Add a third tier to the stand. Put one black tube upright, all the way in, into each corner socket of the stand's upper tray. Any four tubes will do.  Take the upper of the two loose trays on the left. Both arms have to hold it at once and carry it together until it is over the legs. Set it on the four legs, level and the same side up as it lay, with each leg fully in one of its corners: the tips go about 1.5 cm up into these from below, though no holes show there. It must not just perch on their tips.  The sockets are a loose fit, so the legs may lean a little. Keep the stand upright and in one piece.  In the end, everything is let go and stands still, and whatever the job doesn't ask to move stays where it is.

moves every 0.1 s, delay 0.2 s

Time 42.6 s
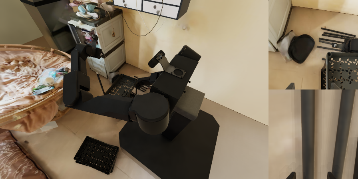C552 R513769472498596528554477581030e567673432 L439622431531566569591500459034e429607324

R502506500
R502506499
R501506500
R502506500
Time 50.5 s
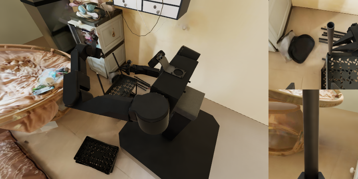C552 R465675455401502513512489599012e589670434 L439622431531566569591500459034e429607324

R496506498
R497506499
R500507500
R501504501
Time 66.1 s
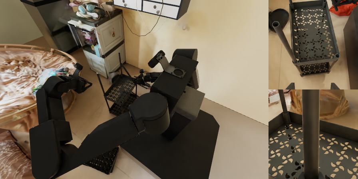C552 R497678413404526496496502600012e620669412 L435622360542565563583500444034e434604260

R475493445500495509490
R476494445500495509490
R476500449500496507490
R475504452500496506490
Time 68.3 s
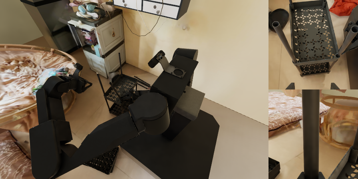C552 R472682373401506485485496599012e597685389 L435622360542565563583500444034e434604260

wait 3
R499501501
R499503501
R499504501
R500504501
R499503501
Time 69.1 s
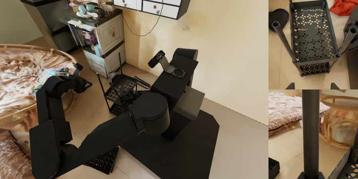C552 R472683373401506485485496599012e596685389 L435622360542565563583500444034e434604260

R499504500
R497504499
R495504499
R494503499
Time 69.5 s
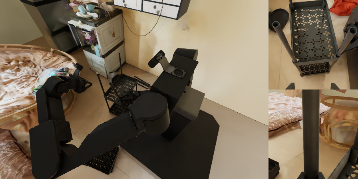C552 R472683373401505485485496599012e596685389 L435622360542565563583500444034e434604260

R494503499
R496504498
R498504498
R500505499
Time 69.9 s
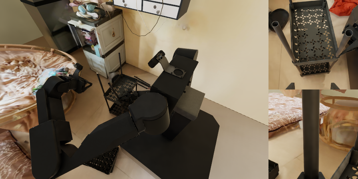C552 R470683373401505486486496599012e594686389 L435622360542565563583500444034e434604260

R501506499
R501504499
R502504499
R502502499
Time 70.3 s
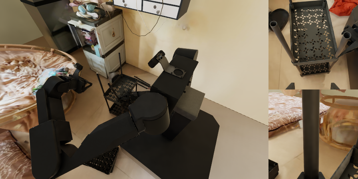C552 R469685373401506486486496599012e594686388 L435622360542565563583500444034e434604260

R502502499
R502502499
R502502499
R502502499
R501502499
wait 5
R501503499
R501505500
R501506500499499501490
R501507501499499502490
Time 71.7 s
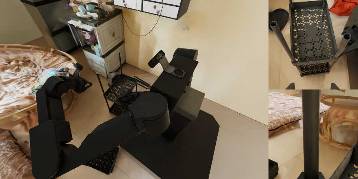C552 R469685373401505486486496599012e594686388 L435622360542565563583500444034e434604260

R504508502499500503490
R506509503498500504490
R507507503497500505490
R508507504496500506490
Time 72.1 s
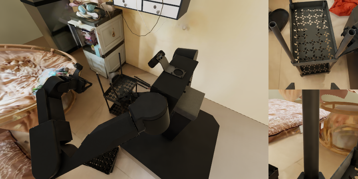C552 R469685373401498485485496599012e594686389 L435622360542565563583500444034e434604260

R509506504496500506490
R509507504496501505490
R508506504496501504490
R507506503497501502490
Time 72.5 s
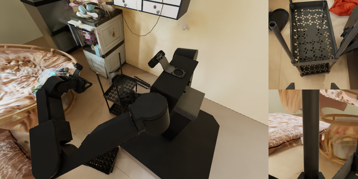C552 R471685373402487484485498599012e595685390 L435622360542565563583500444034e434604260

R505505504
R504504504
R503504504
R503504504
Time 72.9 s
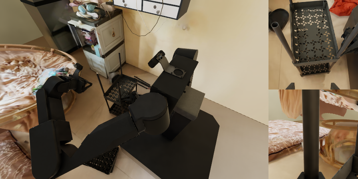C552 R472686373403482485485499599012e596685390 L435622360542565563583500444034e434604260

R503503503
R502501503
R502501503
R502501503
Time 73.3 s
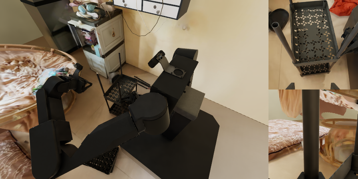C552 R473686373403483485485500599012e596685390 L435622360542565563583500444034e434604260

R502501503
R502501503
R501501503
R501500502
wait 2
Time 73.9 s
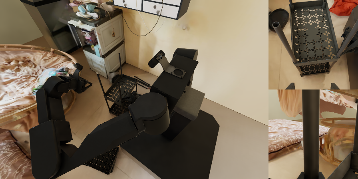C552 R473687373403483486485500599012e597685390 L435622360542565563583500444034e434604260

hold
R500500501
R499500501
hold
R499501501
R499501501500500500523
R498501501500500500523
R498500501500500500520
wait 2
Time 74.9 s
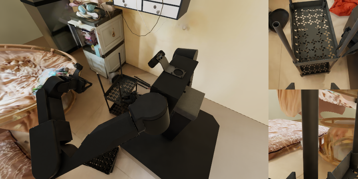C552 R473687374402483486486500599032e597685390 L435622360542565563583500444034e434604260

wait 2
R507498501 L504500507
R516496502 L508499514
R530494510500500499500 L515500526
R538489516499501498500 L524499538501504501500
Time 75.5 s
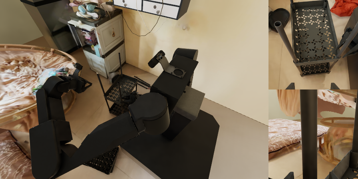C552 R474687374402484486486500599034e598684390 L434622360541565563584499446034e434604261

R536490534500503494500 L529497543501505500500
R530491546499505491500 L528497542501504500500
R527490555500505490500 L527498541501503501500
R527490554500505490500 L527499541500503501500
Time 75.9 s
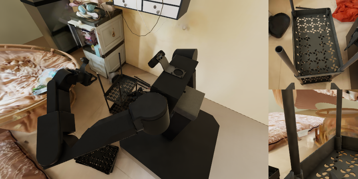C552 R487688384401492489489505599034e611679395 L441622374542565563584499446034e430607271

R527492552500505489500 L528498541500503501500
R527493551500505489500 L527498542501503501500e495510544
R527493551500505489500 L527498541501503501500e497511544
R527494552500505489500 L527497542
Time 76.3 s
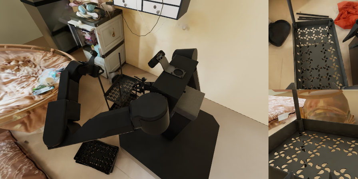C552 R497687407401510497498509600034e622670406 L448622389541566563584499446034e427609285

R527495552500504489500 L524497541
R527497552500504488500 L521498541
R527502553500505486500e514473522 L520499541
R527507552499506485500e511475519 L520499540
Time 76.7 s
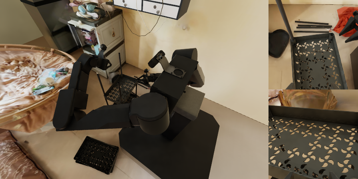C552 R508686429404527504507512599034e629659417 L458622405542566563583500444034e426612301

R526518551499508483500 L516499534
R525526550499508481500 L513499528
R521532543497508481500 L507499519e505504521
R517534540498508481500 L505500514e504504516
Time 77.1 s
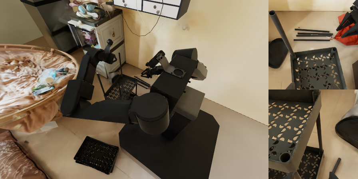C552 R518690449413547511518511598034e633650425 L465622418543565562582500443034e428612315

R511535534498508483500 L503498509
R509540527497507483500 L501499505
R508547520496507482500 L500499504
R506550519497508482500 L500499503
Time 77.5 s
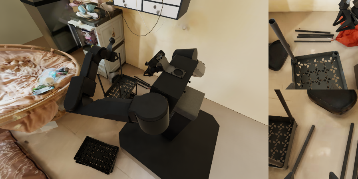C552 R526704464430569518532508594034e630648431 L467622422542566562582500443034e429612320

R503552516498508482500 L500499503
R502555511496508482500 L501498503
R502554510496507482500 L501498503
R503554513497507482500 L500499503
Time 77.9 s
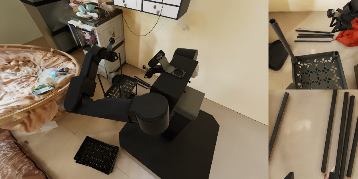C552 R530723472453586521544501590034e620654435 L467622422542566562582500443034e429612320

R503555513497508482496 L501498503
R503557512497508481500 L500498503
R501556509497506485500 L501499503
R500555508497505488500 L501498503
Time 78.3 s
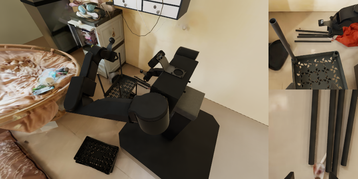C552 R532743477478595522553493585032e606662436 L467622422542566562582500443034e429612320

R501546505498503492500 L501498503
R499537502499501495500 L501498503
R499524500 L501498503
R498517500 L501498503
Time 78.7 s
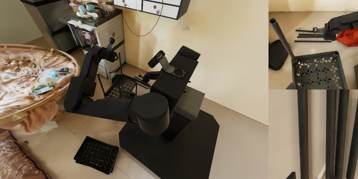C552 R532761480491598520557488581030e589667438 L467622422542566562582500443034e429612320

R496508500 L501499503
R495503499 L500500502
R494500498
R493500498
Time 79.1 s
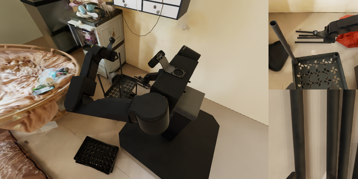C552 R533767481494598519558488581030e584668438 L467622423542566562582501443034e429612321

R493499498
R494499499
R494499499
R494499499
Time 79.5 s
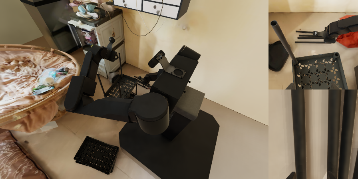C552 R533767481494598520557487581030e584668438 L467622423542566562583500444034e429612321

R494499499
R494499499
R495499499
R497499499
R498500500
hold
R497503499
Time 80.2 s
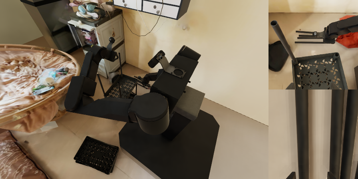C552 R532767481494598520557487581030e583668438 L467622423542566562583500444034e429612321

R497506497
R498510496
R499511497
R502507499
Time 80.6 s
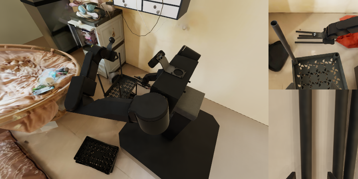C552 R530768480493598520556487582030e582669438 L467622423542566562583500444034e429612321

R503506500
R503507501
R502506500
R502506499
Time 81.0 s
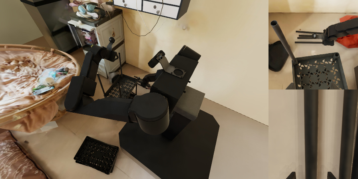C552 R530770480493598520556487582030e579669437 L467622423542566562583500444034e429612321

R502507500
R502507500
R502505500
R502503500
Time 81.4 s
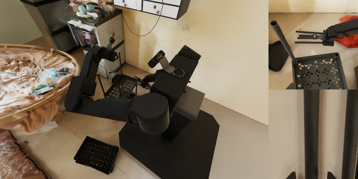C552 R530773480493598520556487582030e576669437 L467622423542566562583500444034e429612321

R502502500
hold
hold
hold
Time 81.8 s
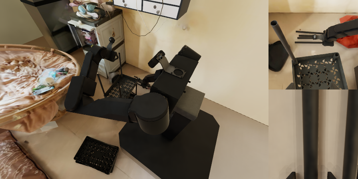C552 R530773480494598520556487582030e575669437 L467622423542566562583500444034e429612321

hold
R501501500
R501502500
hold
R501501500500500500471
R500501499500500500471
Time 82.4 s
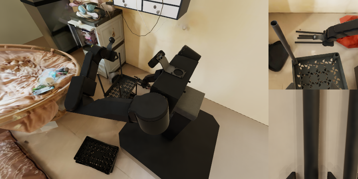C552 R530774480494598519556487582030e575669438 L467622423542566562583500444034e429612321

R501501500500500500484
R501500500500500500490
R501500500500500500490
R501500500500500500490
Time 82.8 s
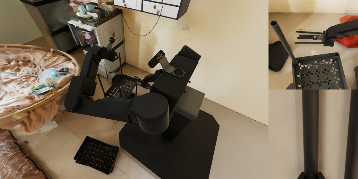C552 R530774480493598520556488582012e575669437 L467622423542566562583500444034e429612321

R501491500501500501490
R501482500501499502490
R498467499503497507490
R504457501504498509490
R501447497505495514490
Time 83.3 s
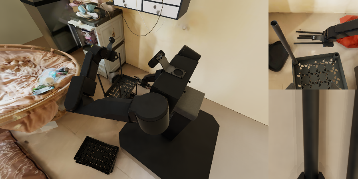C552 R528770479491598520555488583012e579669437 L467622423542566562583500444034e429612321

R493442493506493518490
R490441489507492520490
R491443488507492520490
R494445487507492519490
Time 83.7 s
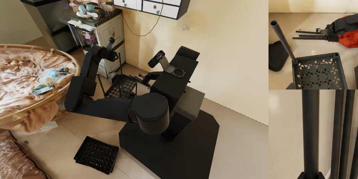C552 R529752478473593526551491585012e600666435 L467622423542566562583500444034e429612321

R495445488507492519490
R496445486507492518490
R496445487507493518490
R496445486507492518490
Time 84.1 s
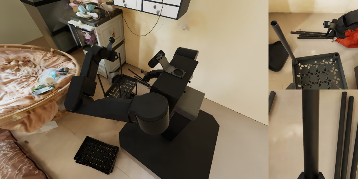C552 R525733474447579530544495590012e615660433 L467622423542566562583500444034e429612321

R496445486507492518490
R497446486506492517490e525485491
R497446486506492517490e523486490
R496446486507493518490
